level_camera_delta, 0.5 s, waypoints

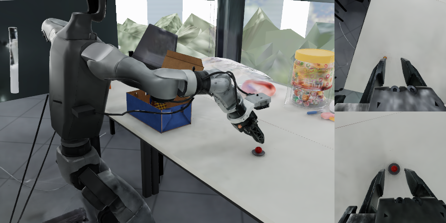R 246 424 863, 57 80 21, 35 0 -94, 43. L -251 411 1458, 38 84 38, 76 -4 -65, 32. Camera 479, 0 37 93, 100 1 0

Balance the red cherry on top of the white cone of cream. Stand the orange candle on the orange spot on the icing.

R500500500500501500501 L490504506501497504501
